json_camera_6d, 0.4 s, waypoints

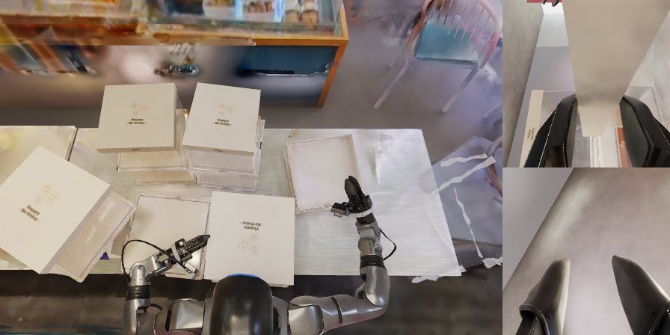R 283 37 815, -41 -91 -7, -52 30 -80, 32. L -135 218 866, 88 -41 22, -4 40 91, 30. Camera 1056, 0 -40 -92
{"right": {"position": [0.283, 0.037, 0.815], "rotation": [-0.752, 0.293, 0.591, -0.515, 0.298, -0.803], "gripper": 0.032}, "left": {"position": [-0.135, 0.218, 0.866], "rotation": [0.466, 0.816, -0.341, -0.039, 0.405, 0.914], "gripper": 0.030}}

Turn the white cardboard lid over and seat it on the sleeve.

{"right": {"position": [0.283, 0.037, 0.815], "rotation": [-0.752, 0.294, 0.590, -0.514, 0.298, -0.804], "gripper": 0.032}, "left": {"position": [-0.134, 0.220, 0.866], "rotation": [0.461, 0.817, -0.346, -0.044, 0.411, 0.911], "gripper": 0.041}}
